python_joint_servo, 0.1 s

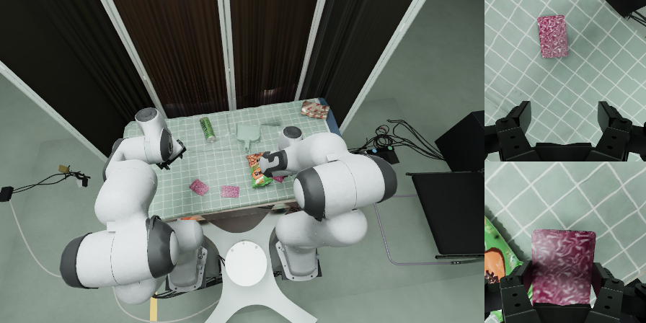R joints 0 -10 5 -167 5 156 -8, 330 -218 94, -3 2 -100, -58 -81 0, 55. L joints 7 -30 -4 -158 -3 128 96, 356 266 233, -1 0 -100, -69 73 0, 64. Camera -164 -11 1188, 46 -2 -89, -8 -100 -2
right.servo_j([0.005, -0.183, 0.093, -2.923, 0.088, 2.717, -0.143])
right.gripper.move(0.055)
left.servo_j([0.116, -0.517, -0.073, -2.753, -0.049, 2.231, 1.683])
left.gripper.move(0.064)

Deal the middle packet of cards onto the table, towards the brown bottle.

right.servo_j([-0.059, -0.099, -0.052, -2.919, -0.017, 2.819, -0.547])
right.gripper.move(0.015)
